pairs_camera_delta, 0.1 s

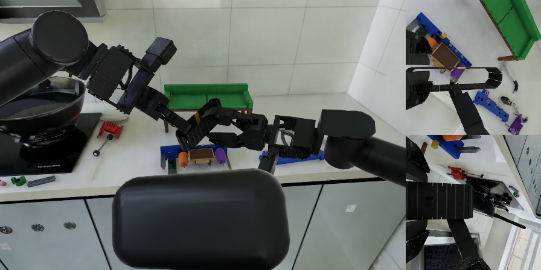R 7 -22 685, -92 -11 37, -22 -65 -73, 56. L -59 -25 662, 45 35 82, 73 39 -56, 9. Camera 562, 0 -83 -55

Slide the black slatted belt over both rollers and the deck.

R: grip=-41 | L: position x=+0 y=+0 z=+0 rotation rx=+0.1 ry=+0.0 rz=+0.0 grip=+3
